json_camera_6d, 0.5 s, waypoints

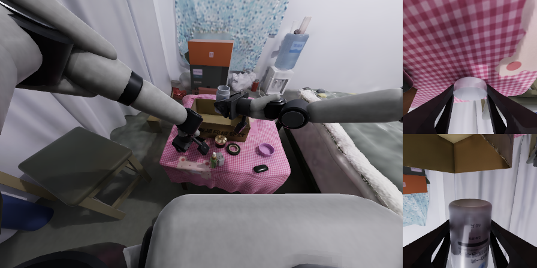R 77 -127 481, -66 -33 68, -73 50 -47, 50. L -93 59 564, -33 53 78, -44 65 -62, 48. Base. Camera 461, -1 -70 -72
{"right": {"position": [0.077, -0.127, 0.481], "rotation": [0.181, 0.804, 0.566, -0.730, 0.495, -0.471], "gripper": 0.050}, "left": {"position": [-0.093, 0.059, 0.564], "rotation": [0.835, 0.550, -0.014, -0.437, 0.649, -0.623], "gripper": 0.048}, "base": [0.000, 0.000, 0.000]}

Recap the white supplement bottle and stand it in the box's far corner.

{"right": {"position": [0.077, -0.127, 0.481], "rotation": [0.180, 0.804, 0.566, -0.730, 0.495, -0.471], "gripper": 0.009}, "left": {"position": [-0.101, 0.028, 0.526], "rotation": [0.832, 0.555, -0.018, -0.443, 0.644, -0.623], "gripper": 0.002}, "base": [0.000, 0.000, 0.000]}
